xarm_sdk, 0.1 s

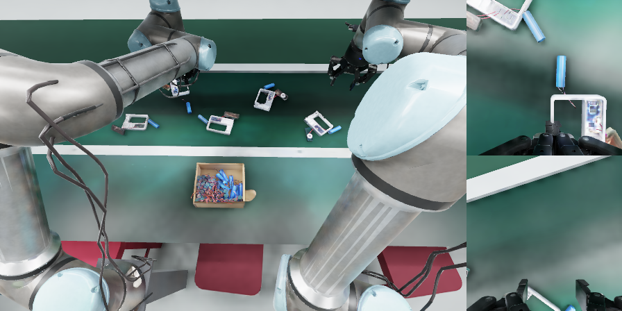R 663 -355 117, 0 0 -100, -29 -96 0, 60. L 706 200 61, 0 0 -100, -32 95 0, 2. Camera 79 -25 766, 42 4 -91, 5 -100 -2
right.set_servo_cartesian([662.9, -355.3, 116.8, 180.0, 0.1, -16.6])
right.set_gripper_position(580)
left.set_servo_cartesian([706.3, 200.2, 60.6, 179.8, 0.0, -161.3])
left.set_gripper_position(23)

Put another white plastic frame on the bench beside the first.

right.set_gripper_position(581)
left.set_servo_cartesian([703.8, 201.7, 59.7, 179.8, 0.0, -161.3])
left.set_gripper_position(5)
